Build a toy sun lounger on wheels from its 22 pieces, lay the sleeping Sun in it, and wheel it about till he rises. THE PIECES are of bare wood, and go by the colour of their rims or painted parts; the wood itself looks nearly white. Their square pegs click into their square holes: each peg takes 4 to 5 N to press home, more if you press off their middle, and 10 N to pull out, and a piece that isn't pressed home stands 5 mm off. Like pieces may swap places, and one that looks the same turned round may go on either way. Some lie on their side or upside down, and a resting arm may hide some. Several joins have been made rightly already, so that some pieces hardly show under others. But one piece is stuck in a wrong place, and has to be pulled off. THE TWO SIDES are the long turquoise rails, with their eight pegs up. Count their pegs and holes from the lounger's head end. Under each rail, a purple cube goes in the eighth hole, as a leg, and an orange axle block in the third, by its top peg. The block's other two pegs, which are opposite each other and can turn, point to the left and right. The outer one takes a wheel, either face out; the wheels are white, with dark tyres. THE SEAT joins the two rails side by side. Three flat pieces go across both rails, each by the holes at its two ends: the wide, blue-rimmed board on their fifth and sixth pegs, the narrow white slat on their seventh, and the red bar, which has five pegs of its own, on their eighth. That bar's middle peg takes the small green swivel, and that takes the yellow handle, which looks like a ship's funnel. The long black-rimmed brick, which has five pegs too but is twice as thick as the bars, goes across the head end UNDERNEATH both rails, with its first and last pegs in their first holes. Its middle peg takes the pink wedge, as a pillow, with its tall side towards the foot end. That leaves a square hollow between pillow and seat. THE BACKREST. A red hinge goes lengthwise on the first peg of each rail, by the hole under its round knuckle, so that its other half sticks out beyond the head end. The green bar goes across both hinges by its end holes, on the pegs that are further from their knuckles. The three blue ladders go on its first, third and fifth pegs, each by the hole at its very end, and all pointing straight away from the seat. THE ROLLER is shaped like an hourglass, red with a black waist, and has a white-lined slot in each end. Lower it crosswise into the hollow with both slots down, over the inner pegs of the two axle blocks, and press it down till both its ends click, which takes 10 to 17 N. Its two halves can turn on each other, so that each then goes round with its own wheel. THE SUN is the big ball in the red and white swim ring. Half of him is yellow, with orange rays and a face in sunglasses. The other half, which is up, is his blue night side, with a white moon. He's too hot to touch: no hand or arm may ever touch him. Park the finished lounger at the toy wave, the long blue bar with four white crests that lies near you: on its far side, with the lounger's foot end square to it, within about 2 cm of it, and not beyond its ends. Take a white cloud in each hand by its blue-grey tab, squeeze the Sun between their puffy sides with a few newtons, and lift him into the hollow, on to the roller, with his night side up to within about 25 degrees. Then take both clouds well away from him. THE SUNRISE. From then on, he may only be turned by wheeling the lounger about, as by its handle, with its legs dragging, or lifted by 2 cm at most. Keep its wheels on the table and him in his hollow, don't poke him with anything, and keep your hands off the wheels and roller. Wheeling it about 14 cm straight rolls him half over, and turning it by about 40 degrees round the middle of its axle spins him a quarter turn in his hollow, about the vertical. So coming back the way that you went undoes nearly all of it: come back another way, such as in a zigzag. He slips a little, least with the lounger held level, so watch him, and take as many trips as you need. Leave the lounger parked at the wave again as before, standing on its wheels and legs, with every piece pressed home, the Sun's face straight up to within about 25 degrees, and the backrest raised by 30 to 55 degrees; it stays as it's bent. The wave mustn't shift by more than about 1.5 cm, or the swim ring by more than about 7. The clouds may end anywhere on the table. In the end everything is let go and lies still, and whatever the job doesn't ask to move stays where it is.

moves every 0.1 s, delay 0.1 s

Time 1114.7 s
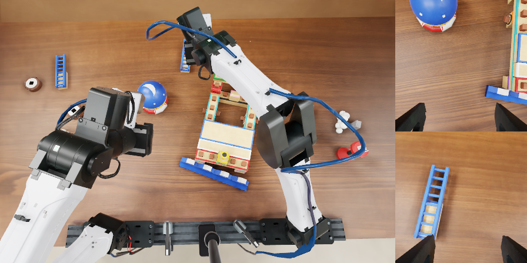C572 R503671377499579562600495508056 L464647302517589543598488485055

L477471516508499501500
R496503499 L477477517506499502500
R492506498500501500500 L474480520505499502500
R489508496 L467479526506497503500
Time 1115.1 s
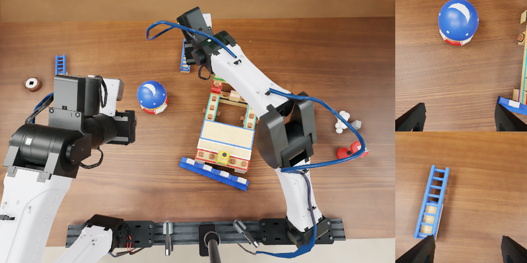C572 R503670377499579562600495508056 L455642308513587548599490491055

R490509497 L476481519505499503500
R486514495500502501500 L477483521506500503500
R482519494500503502500 L473485525506499503500
R481525492499504502500 L466487530506498503500
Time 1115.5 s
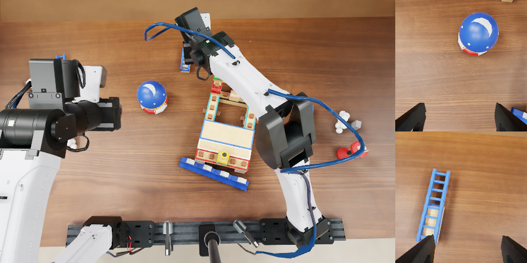C572 R502670377499577564600495507056 L446640314509587549600492497055

R485525492498504501500 L476487522505499503500
R485529492497504500500 L476489521505500503500
R485535492497505500500 L473490524505500503500
R482540492497505500500 L465494529505498503500
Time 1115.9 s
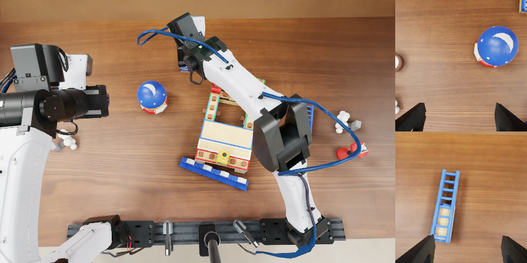C572 R497670376499575566600499503056 L436641323504587550600494502055

R485541493496504499500 L475494522504500502500
R486544492495504499500 L475495520504500502500
R487542493496504499500 L472495523505500503500
R485540493497505500500 L466499527505499503500
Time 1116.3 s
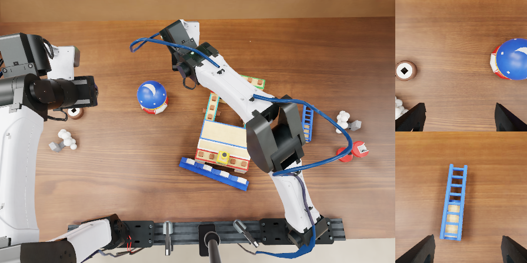C572 R493674375500575566600500500056 L428644328502587549600495505055

R487537493497504499500 L475498520504500503500
R489536493497503499500 L475499519504501503500
R490534495497503499500 L472499521505500503500
R491535495496503498500 L465504524504499503500
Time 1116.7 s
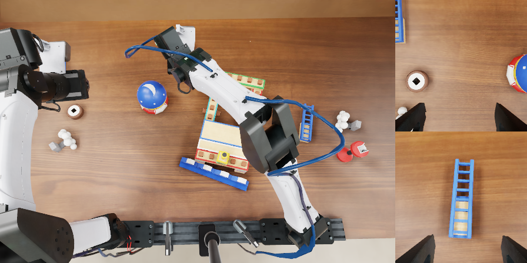C572 R490676374500574567600502497056 L420649335499587550600497508055

R492535494496502498500 L474502518503500502500
R493531495496501498500 L474503517503501502500
R494525496497501498500 L472503520505501503500
R495524497497501498500 L465507523504500503500
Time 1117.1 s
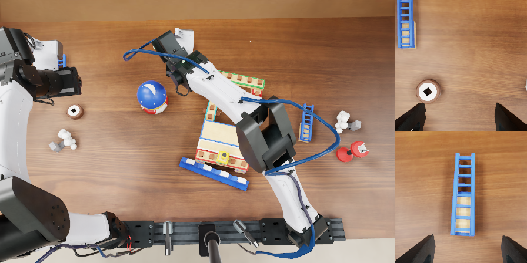C572 R489679373502575566600502496056 L410655341497587550599498511055

R495524497497501498500 L474505516503500502500
R495524497497500498500 L474506516503500502500
R495520498 L472506518504500503500
R496510499 L467512520503500503500
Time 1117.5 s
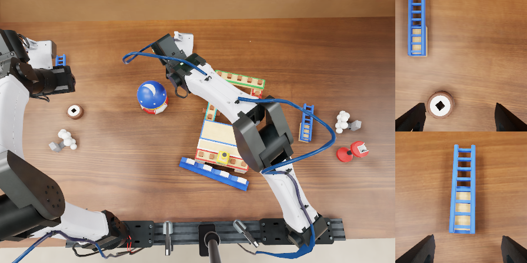C572 R489684372503576565600500495056 L404661345495587549599498513055

R497500501 L474508514502500502500
R498495502 L474509514503501502500
R499496501 L472509517504501503500
L468515519504500502500
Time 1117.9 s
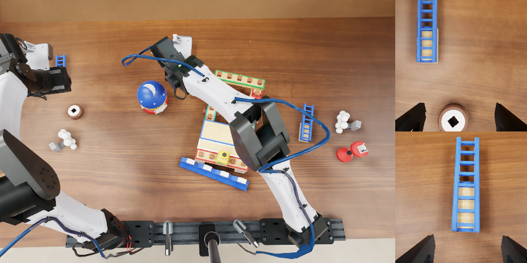C572 R488685372503576565600500495056 L396669348494588548599499514055

L475511513
L478509512
L479505514504501503500
L479505515504501503500
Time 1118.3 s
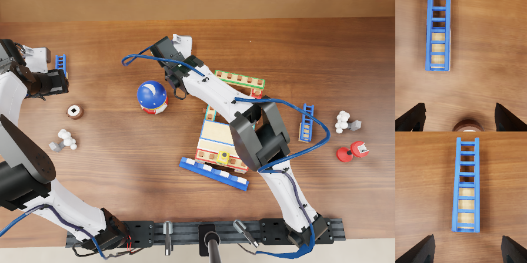C572 R488685372503576565600500495056 L390678351494588547599499516055

L481507511502501502500
L483502510502501502500
L484498510503501502500
L485496510504501503500
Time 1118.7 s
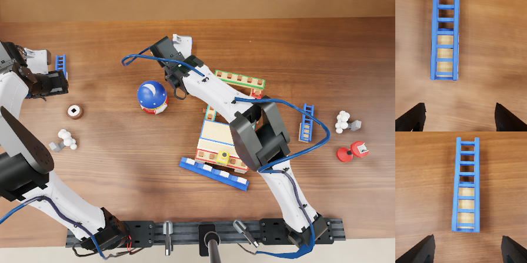C572 R488685372503576565600500495056 L387683353494589546599499516055

L485496509504501503500
L486497508503501502500
L486498507503501502500
L486497508503501502500
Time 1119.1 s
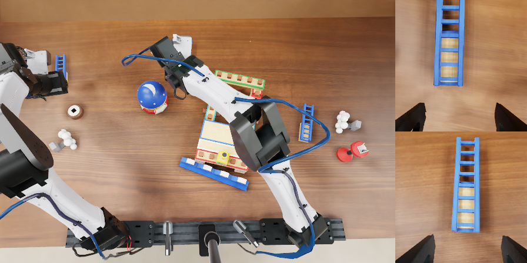C572 R488685372503576564600500495056 L385686354493588546599499517055

L487495508503501502500
L489493508503502502500
L490491507504502502500
L490490506504501502500
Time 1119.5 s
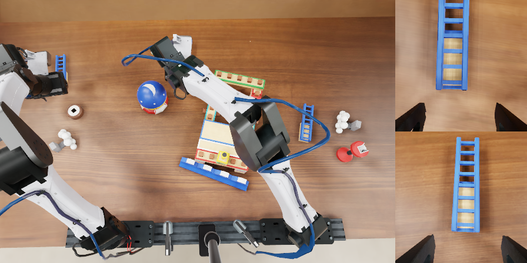C572 R488685372503576564600500495056 L384687355493589546599499517055

L490490506504501502500
L491491505503501502500
L492491505503501502500
L496494504
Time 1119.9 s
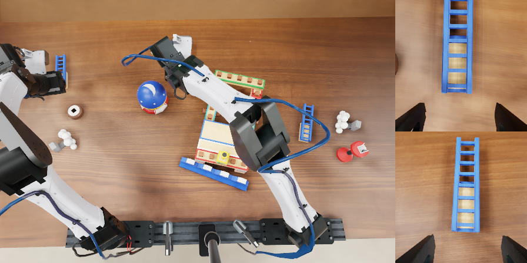C572 R488685372503576564600500495056 L383686356492587548599500516055

L499497502
hold
hold
R503503509500502500500
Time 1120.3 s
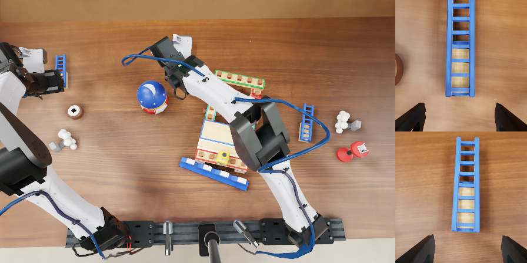C572 R488685372503576564600500495056 L382685356492587549599500515055

R506506517500503500500
R505508523500504501500
R507515523499504500500
R509524516498504499500
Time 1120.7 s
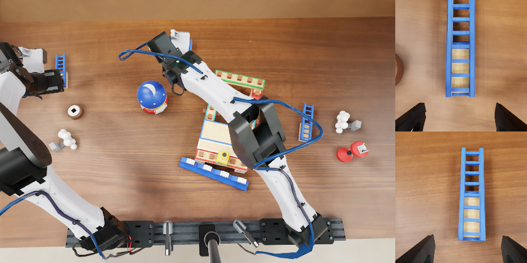C572 R487684375503576565600500495056 L382685356492587549599500515055

R509527510498503499500
R507527504498502499500
R505522504
R506523503
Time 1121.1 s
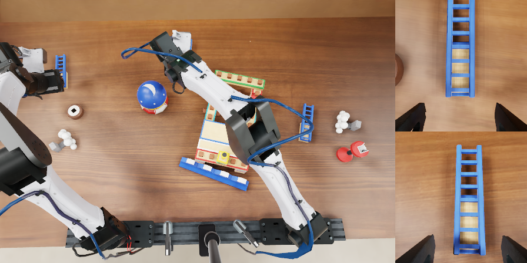C572 R488688378505576565600500493056 L382685356492587549599500515055

R507526502497501498500
R508530501497501498500
R508530501497501498500
R507522502
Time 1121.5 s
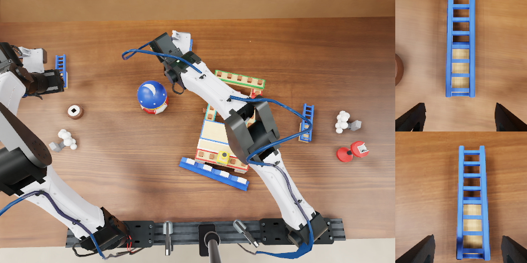C572 R487689379504576565600500493056 L382685356492587549599500515055

R507517503498501499500
R506516503
R506514503
R506514503
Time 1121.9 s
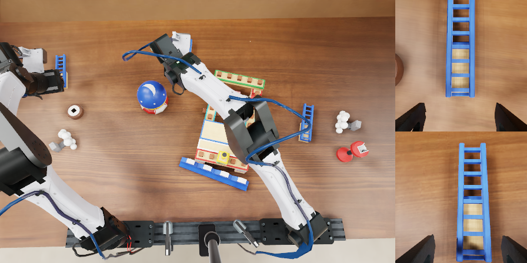C572 R487690379504576565600500493056 L382685356492587549599500515055

R506514503
R506514503
R506514503
R506513503
R505510502
R503505501
hold
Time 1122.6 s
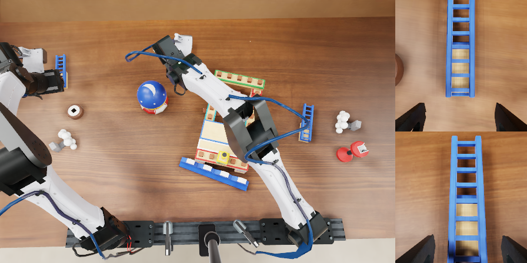C572 R489694380506576564600499492056 L382685356492587549599500515055

hold
hold
hold
hold
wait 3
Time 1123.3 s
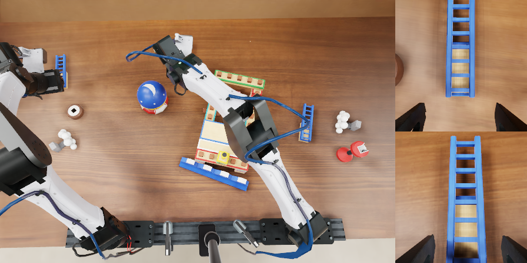C572 R489694380506576564600499492056 L382685356492587549599500515055

hold
R499498500
R499498500
R499498500500500500460
R499498500500500500460
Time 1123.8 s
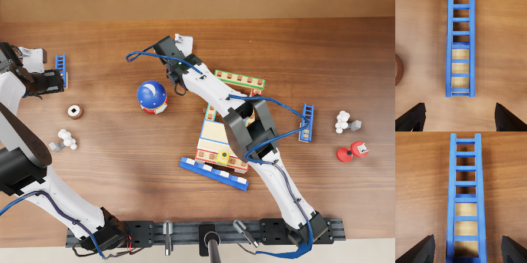C572 R489694379505577564600500492046 L382685356492587549599500515055

R499498500501500500465
R499498500501500500471
R499498500500500500471
R500498500500500500471
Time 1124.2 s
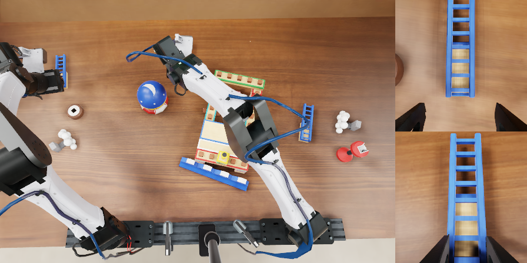C572 R489694379505577564600500492031 L382685356492587549599500515055

R498493500
R497489499
R498480499
R498472501
R498466503503500502490
R496461506504500503490
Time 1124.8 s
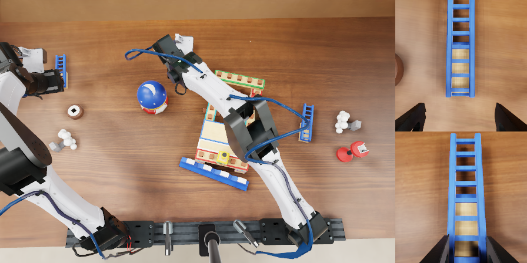C572 R490693378507579561600497492031 L382685356492587549599500515055

R496465506504500503490
R494467508506500504490
R496475506505500503490
R497478504504500503490
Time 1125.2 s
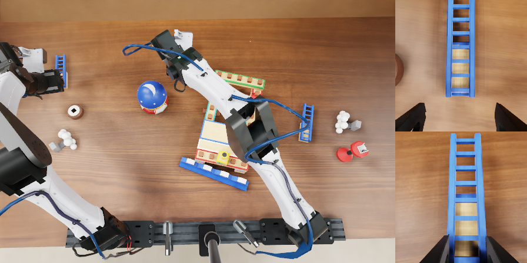C572 R490690378507578562600497492031 L382685356492587549599500515055

R497478504504500503490
R497478504504500503490
R497478504504500503490
R497479504504500503490
R497483503503500502490
R498490502
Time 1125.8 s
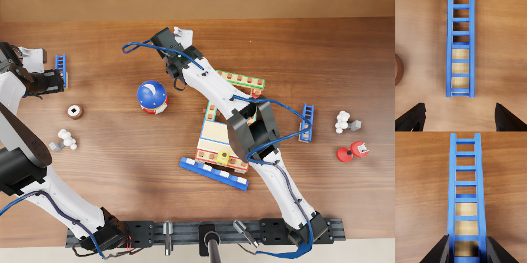C572 R489686379506577563600499492031 L382685356492587549599500515055

R500497501
R501502500
R501503499
R501503499
R500503499
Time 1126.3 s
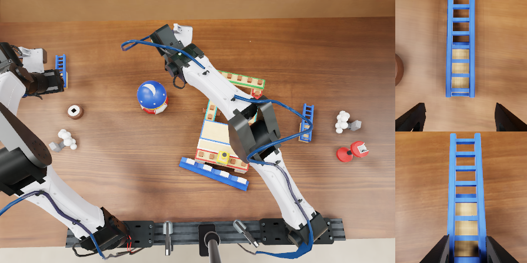C572 R489684380505576565600500492031 L382685356492587549599500515055

R501502500
R500502500
R500502500
R500504500
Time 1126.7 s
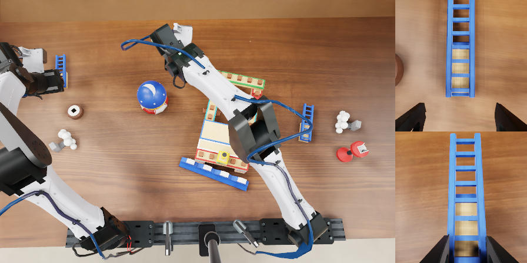C572 R489683380505576565600500492031 L382685356492587549599500515055

R501504500
R501504500
R511495498499502500490
R521486497
R535474491499504500490
R546460489501505500490
R552455486502506501490
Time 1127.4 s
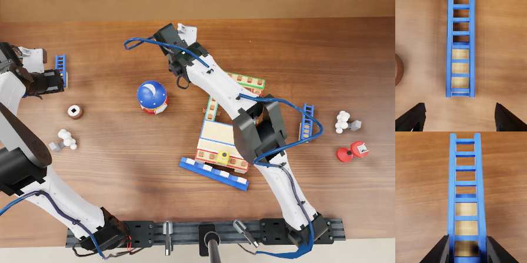C572 R494680377507577563600498490031 L382685356492587549599500515055

R552457481502506501490
R547470478500504500490
R542482477499504500490
R537490478499503499490
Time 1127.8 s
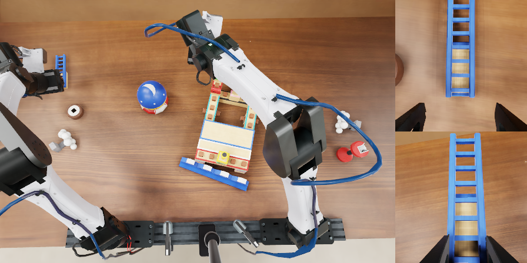C572 R510664372510575565599501484031 L382685356492587549599500515055

R536494476498503499490
R535494475
R533493476499502500490
R524496483
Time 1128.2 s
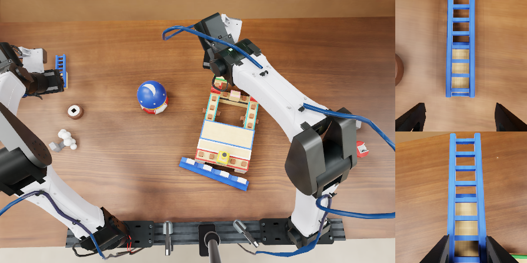C572 R522659364513576564598500479031 L382685356492587549599500515055

R520501484
R517507484498500499490
R517509483497501499490
R515507487
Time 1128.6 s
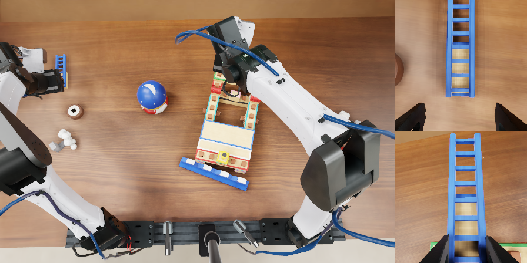C572 R527657360514575564598500478031 L382685356492587549599500515055

R514505489
R512506491
R511509491
R509512491
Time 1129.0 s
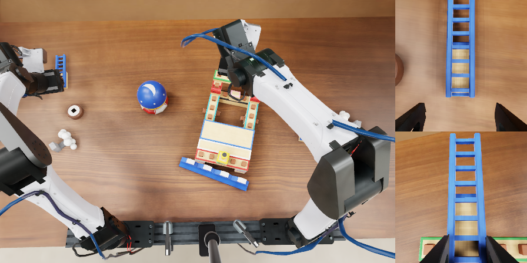C572 R530657358515575565597501477031 L382685356492587549599500515055

R509514490
R509514491
R507511492
R506509494
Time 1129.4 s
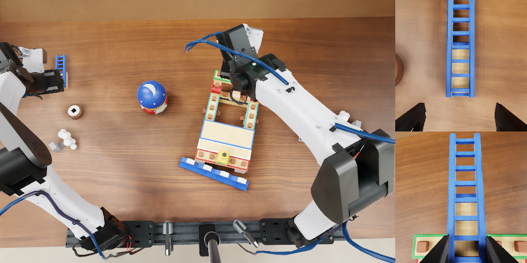C572 R531658356515575564597501477031 L382685356492587549599500515055

R505507495
R504508495
R504508495
R505508495
R504506496
